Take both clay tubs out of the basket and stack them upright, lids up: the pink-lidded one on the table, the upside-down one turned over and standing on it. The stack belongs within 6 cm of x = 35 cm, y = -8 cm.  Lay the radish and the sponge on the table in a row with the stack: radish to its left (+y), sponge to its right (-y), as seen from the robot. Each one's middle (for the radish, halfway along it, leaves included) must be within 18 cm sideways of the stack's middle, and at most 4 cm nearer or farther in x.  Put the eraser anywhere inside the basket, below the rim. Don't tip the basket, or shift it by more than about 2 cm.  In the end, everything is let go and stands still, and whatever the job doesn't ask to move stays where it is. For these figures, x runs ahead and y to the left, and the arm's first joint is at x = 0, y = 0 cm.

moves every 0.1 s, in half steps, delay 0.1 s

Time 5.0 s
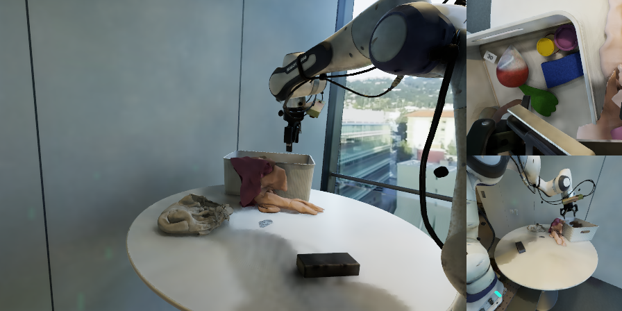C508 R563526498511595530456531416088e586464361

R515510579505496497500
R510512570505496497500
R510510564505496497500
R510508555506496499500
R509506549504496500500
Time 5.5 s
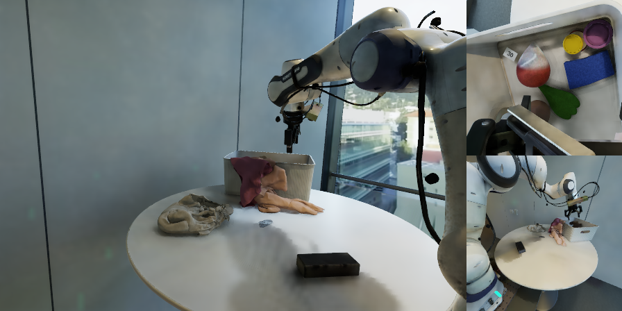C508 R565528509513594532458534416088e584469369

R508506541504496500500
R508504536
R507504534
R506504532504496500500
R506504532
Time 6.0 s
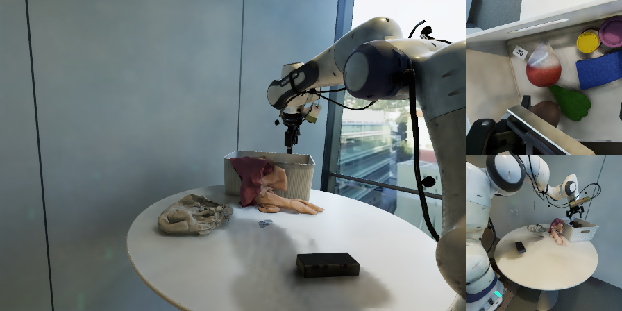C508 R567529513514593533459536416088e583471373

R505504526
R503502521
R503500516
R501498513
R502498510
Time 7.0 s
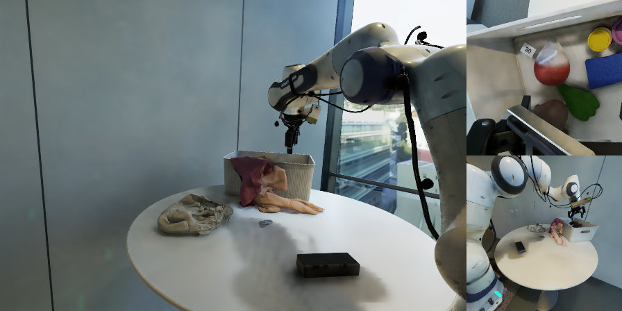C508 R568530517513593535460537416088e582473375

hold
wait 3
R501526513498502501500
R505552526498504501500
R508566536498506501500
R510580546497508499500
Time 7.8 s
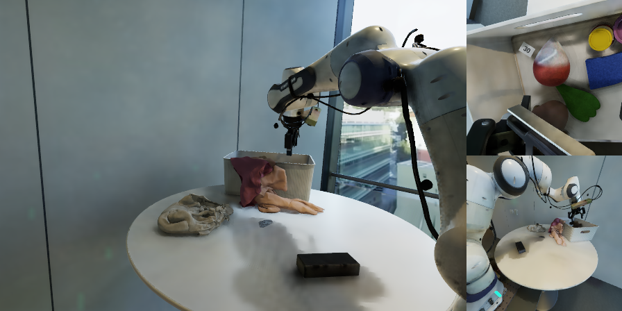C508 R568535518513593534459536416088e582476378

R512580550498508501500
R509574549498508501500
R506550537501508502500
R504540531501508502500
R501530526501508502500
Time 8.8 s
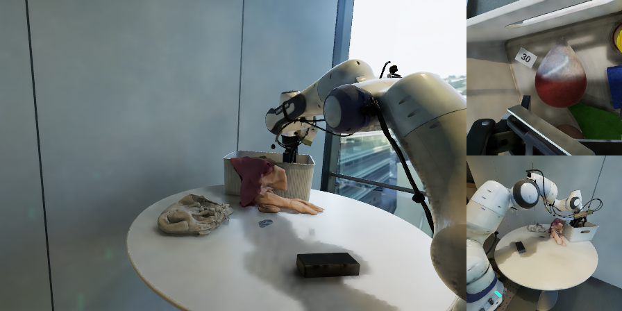C508 R570553529514594532456535417088e580488389

R501518511499506503500
R500518509499506503500
R499514507499506503500
R498508505499506503500
R498504501499506503500
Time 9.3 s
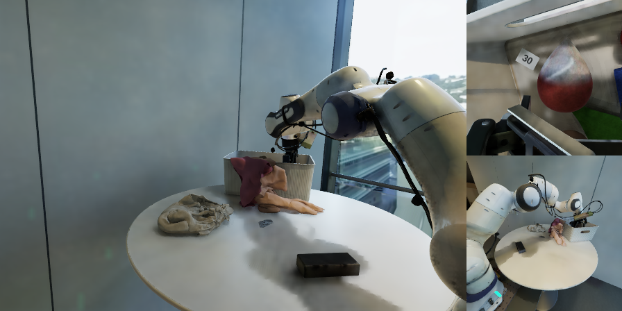C508 R571556531514594532456535417088e580490391

hold
hold
hold
R498502496
R498502496
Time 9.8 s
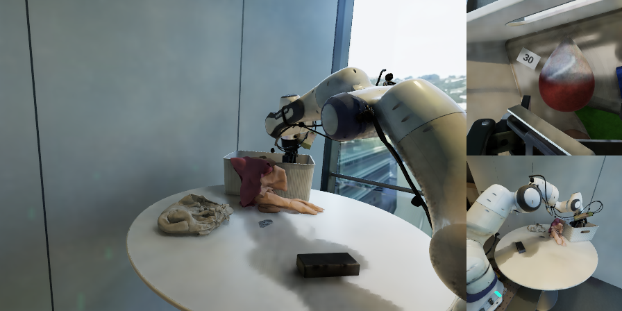C508 R570556531514594532454535418088e580491391

R500502496
R501502497
hold
hold
hold
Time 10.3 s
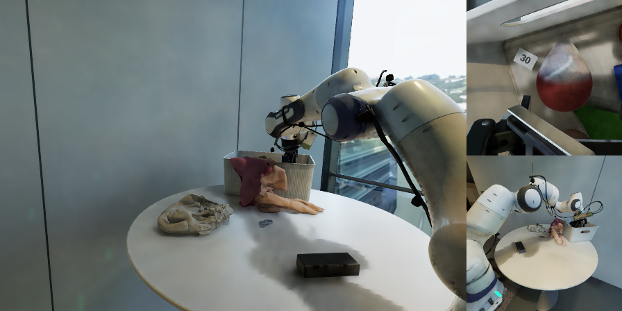C508 R570556531513594531453533418088e580492391

hold
R506526513
R506546523497500499500
R506554528
R507558530
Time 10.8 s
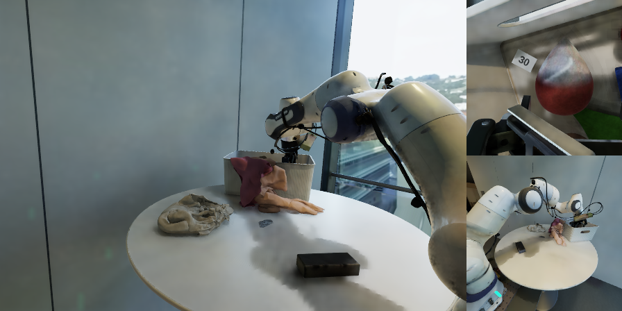C508 R571560532514595529453533418088e580494393

R504552529
R502542523
R498532521
R498524519
R497520517
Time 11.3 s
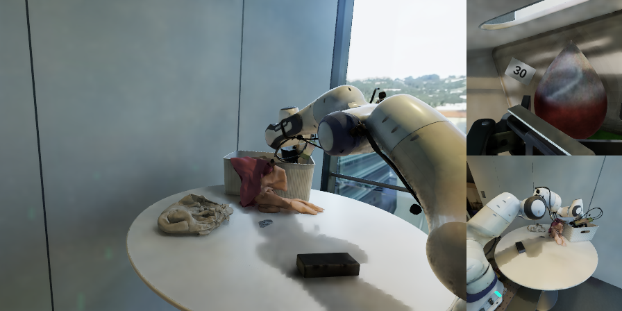C508 R572569535515595528453532418088e581501397

R496516515
R496516515
R496516515
R496516515
R495510513
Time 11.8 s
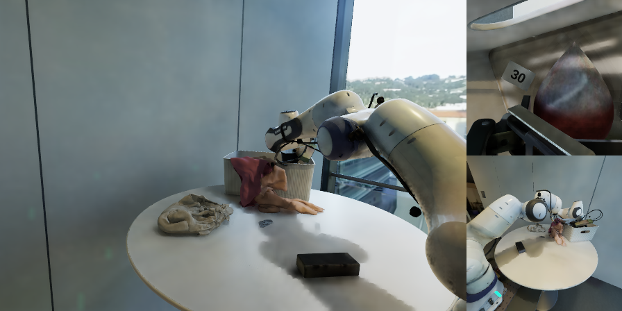C508 R573573536515595528453532418088e581504398

R493506514506498504500
R492502512506498504500
R492500510506498504500
R492500510503500503460
R493500510503500503460
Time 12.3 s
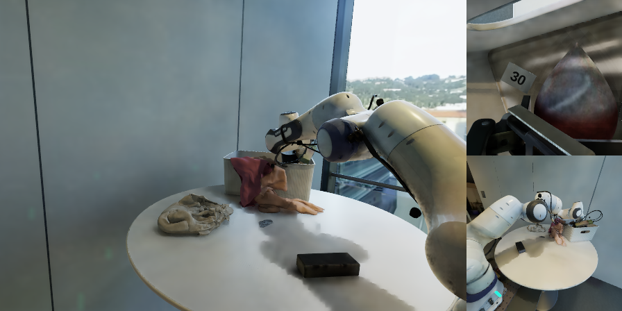C508 R573573536515595528453532418086e581505399

R493500508503500503460
R494502507503500503460
R496504502501500502460
R500504500500500500460
R501504497500500500460
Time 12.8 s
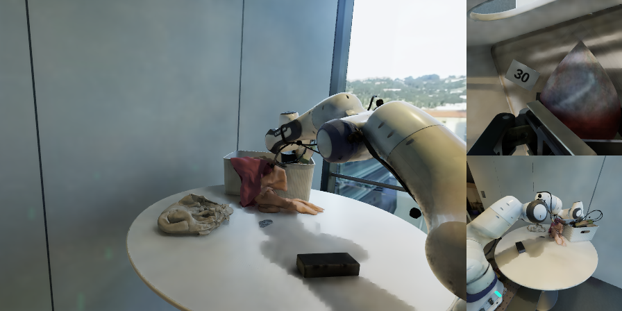C508 R572573538514594530452533419065e581505399

R501504497
R501504497
R503504497
R503504497
R503504497
R503504497
R503502497
R503502497
R502502495
R502502495
R502502495
R502502495
R502478495
R502452495
R489412476496494506490
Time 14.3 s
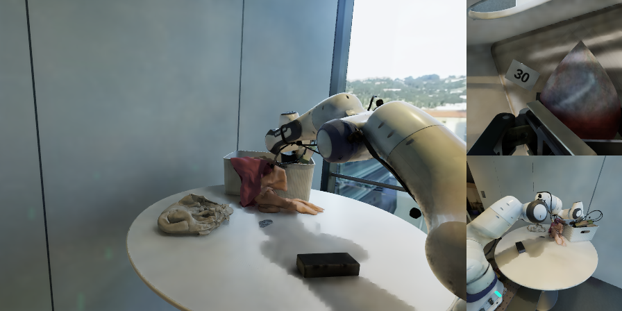C508 R572573538514594531452533419065e581503398

R476374458493488514490
R475338446490486520490
R482366447490488516490
R489362448488488517490
R491366442488488517490
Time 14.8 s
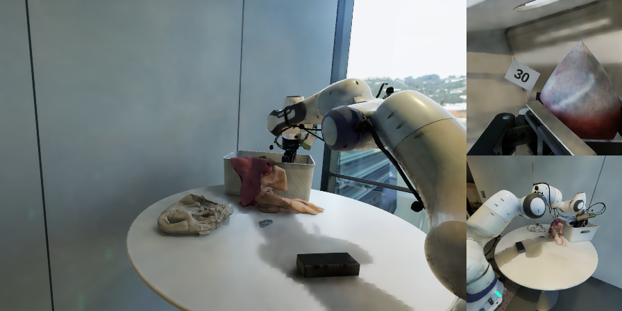C508 R569552534504595530453528417065e583496395

R489356434486488517490
R487374420489484514490
R485396406491482509490
R484422393493480503490
R486450403492484502490
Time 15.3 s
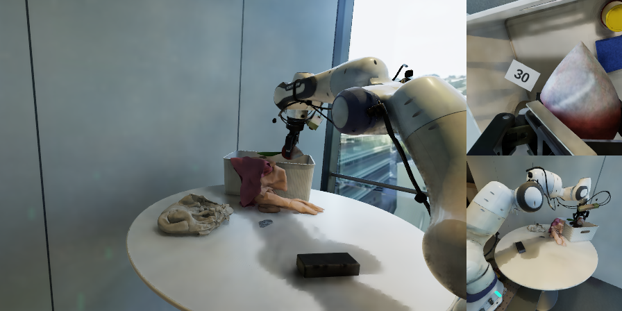C508 R567534525495596527456522413065e586486389

R486464394493482499490
R486470390497482497490
R485472381498480496490
R490474397500482496490
R492474391500482496490
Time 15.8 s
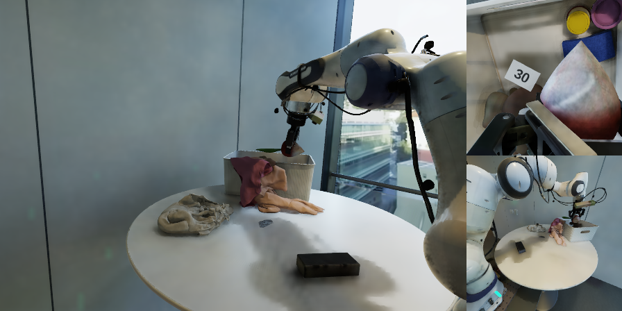C508 R563530511491597523463518409065e588474377

R493478389501480493490
R491480381503478492490
R496482401503482492490
R494484397506482493490
R493486395506480493490
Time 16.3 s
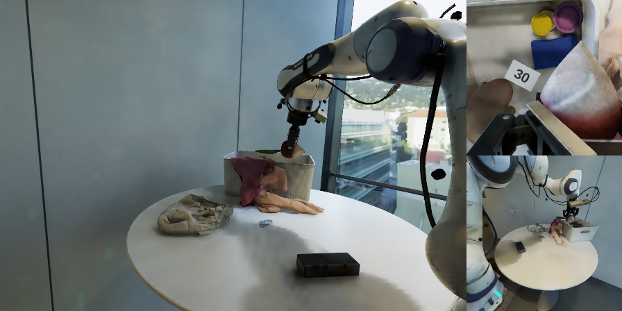C508 R560530496490597522471518406065e590464363

R492488387506478493490
R494486406506482493490
R493488404507480492490
R492490402507480492490
R489494395507478492490
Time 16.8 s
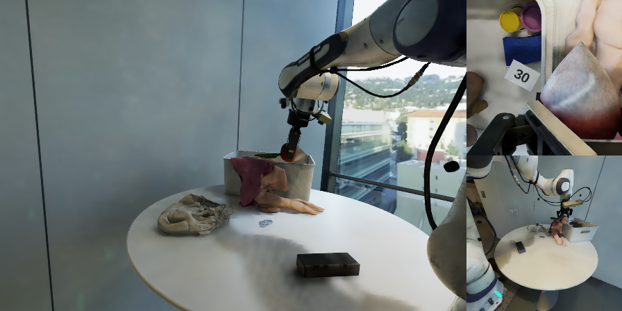C508 R557532481489597522480519404065e593458350

R494490415507482492490
R493492413507480492490
R490494412510480493490
R486500403510478493490
R490494421510482493490
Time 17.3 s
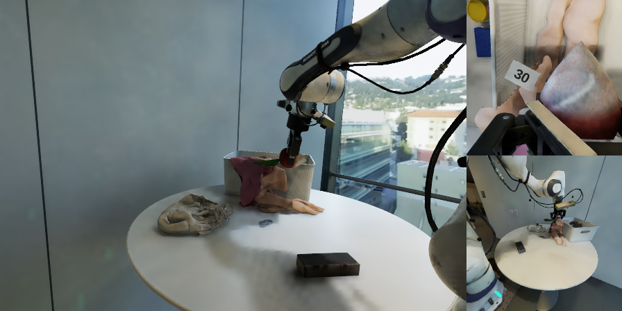C508 R553535466489597522490520403065e596455338

R488496417510480493490
R486496418510480493490
R483502411510478493490
R487496429510482493490
R485496425511480495490
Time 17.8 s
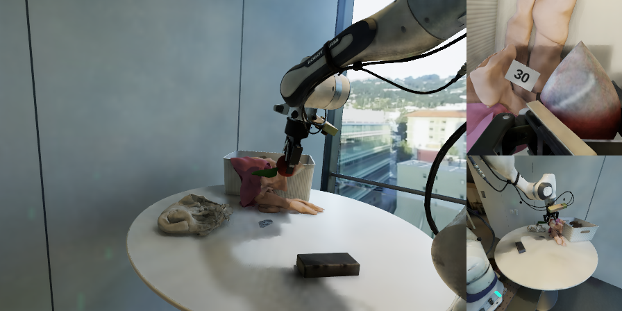C508 R548540452488597522499522402065e599454328

R483498424511480495490
R478502415511478495490
R484496432511482495490
R483498431511480495490
R481500430511480495490
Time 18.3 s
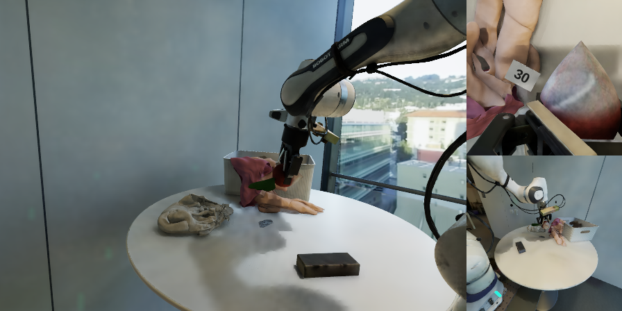C508 R543545439487597522508524403065e603455319

R476504421511478495490
R482498438512480497490
R479498435512480497490
R478500433512480497490
R474506424512478497490
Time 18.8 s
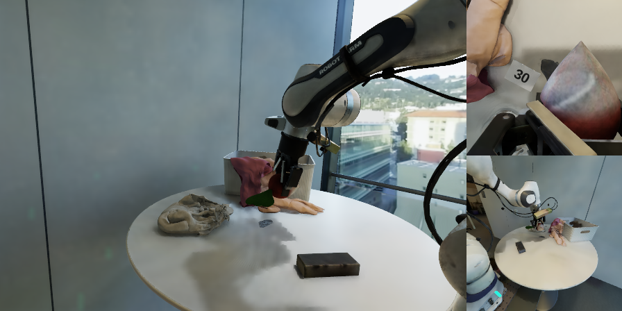C508 R539550426486596523518525405065e606456312

R479498439512480497490
R478500438512480497490
R474502435513480499490
R469508428513478499490
R475500441511482499490
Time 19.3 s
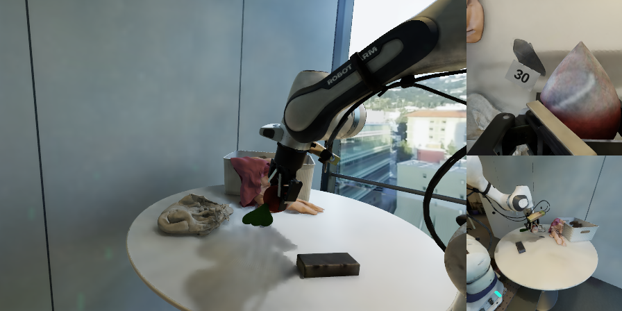C508 R533556414485596524528527408065e610457306

R474502439511480499490
R471504438511480499490
R465512430511478499490
R471504443509482500490
R470508444510482502490
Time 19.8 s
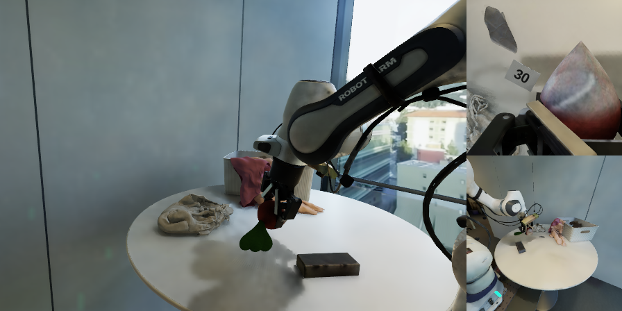C508 R529563401484596524539529412065e613459303

R471508447510484502490
R469510448510484502490
R472508454508484503490
R474500463508488503490
R479498479506492504490
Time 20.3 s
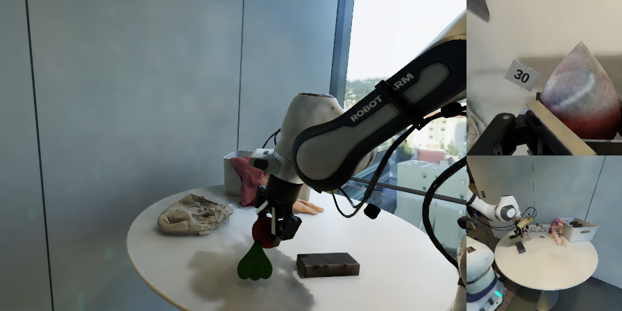C508 R525570392482595525547530417065e615459303

R484496490506494504490
R486496498506496504490
R485498500505498502490
R483498501
R481500502
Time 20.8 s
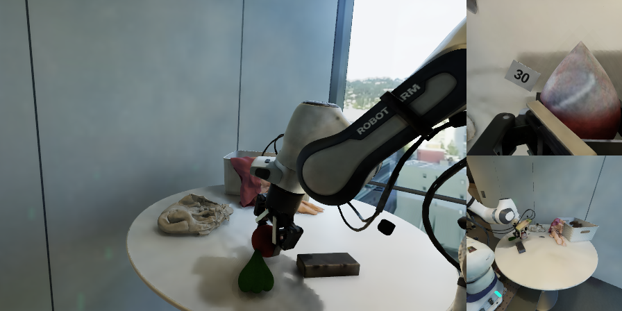C508 R526573390481595525548532418065e615459303

R482500504
R483496506
R485496505
R486496504
R488496503
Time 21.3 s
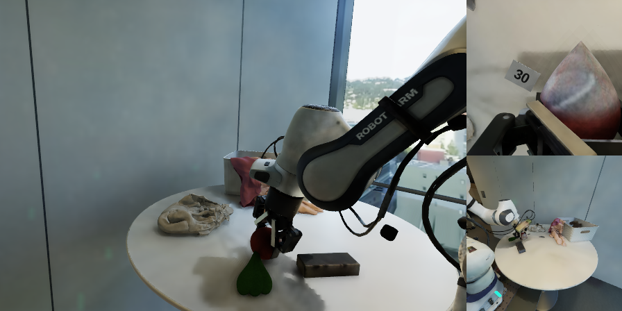C508 R525574390480594526547533418065e614459304

R488496503
R488496503
R491496504
R491496504
R494496507
R496496506
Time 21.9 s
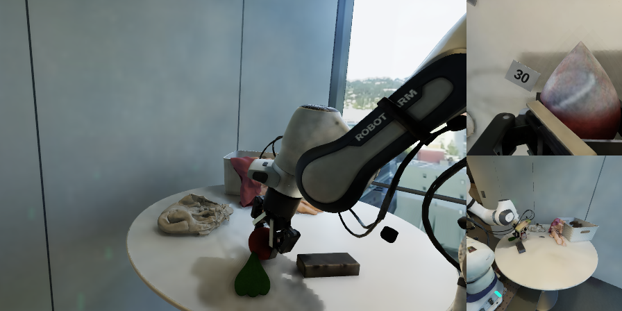C508 R523574390479594527548533419065e614458304

R501496506
R503496505
R504496505
R503496503
R503496501
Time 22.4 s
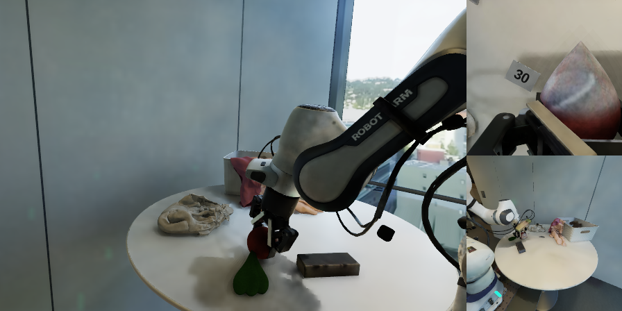C508 R523574391480594527548533419065e613458305

R503498501
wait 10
R502498499500500500523
R502498499500500500523
R502498499500500500523
R500496500501500502517
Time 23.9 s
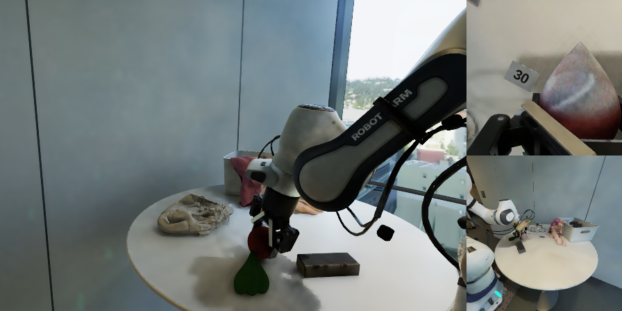C508 R523574391481594527548533419081e613458304

R500496500501500502507
hold
hold
hold
hold
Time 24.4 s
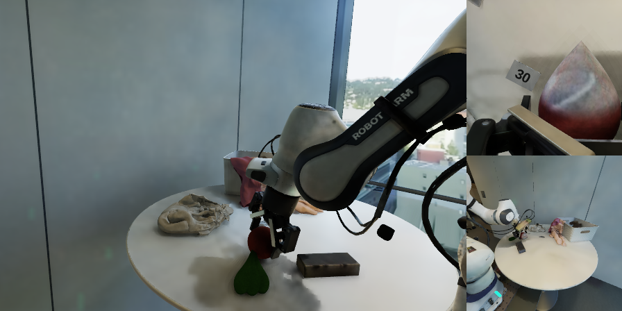C508 R523573391480594527548533419088e614459303

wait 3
R509460485
R519418474
R538408467496510491485
R550412466492518484485
R564436466489528476487
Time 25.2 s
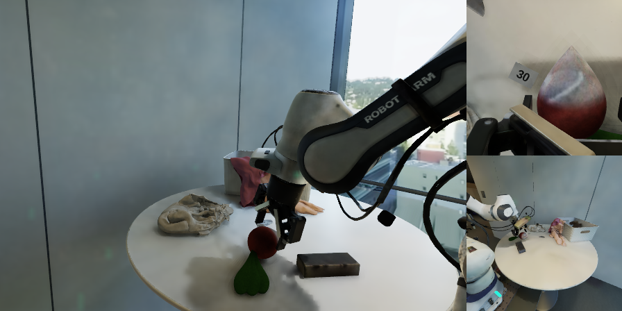C508 R529564388485596525546529416075e619462297

R570458470487532471500
R575476476487536466500
R578484482488536464500
R574490483489536466500
R566492485490532469500
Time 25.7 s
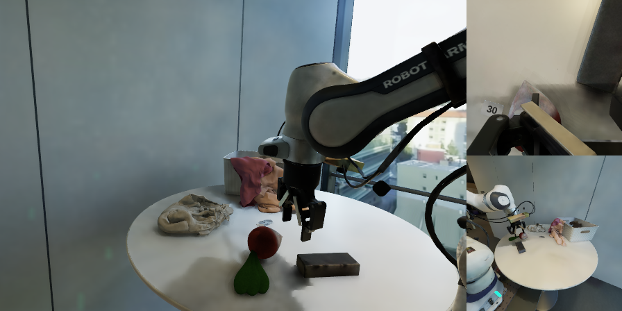C508 R544559382508598516532512406072e623467289

R554494488492526473500
R531494495495518480500
R523494498497514484500
R517496499496512486500
R517498499496512486500
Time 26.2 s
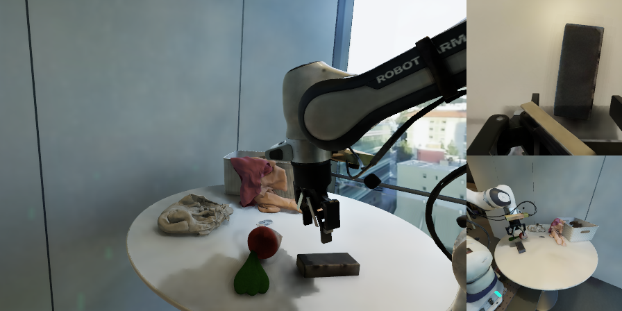C508 R553559379521597509521505402072e621467288

R513498500496510486500
R512498501497510488500
R510498502497508488500
R508498503497508488500
R506498504497508488500
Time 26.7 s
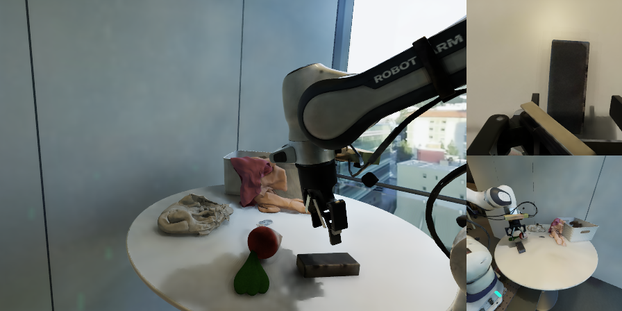C508 R558559377526596505516501401072e620467287

R500498504498506490500
R494498507498504492500
R491498509499502494500
R491496509
R488496508
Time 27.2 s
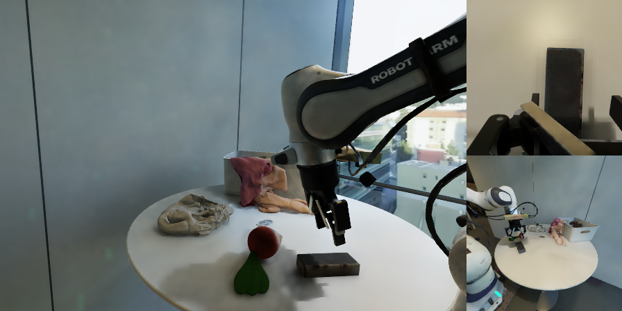C508 R559559377528596504514500401072e618466288

R488496508
R490498507
R494500505
R497500503
hold
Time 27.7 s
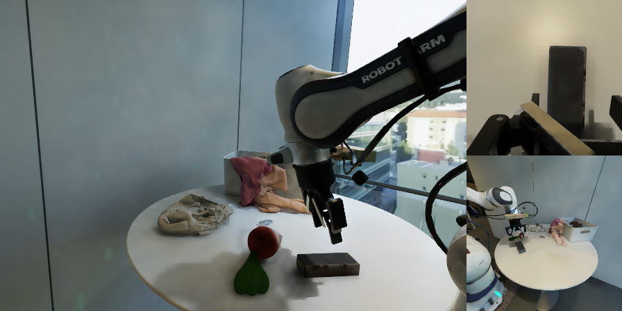C508 R558559378530595504513500401072e616465289

hold
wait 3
R498528496
R497552495
R496570495
R492576497
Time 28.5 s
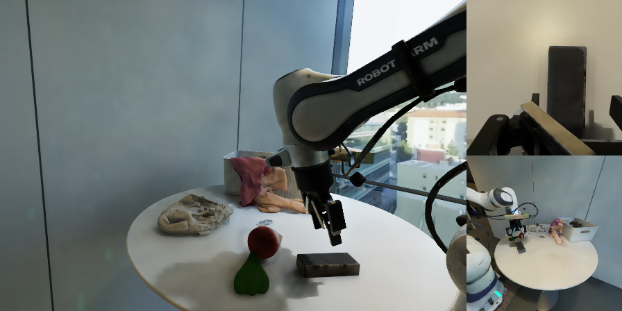C508 R558562378532595503513499401072e615464291

R490570498
R491560500
R491552500
R492544502
R492540502
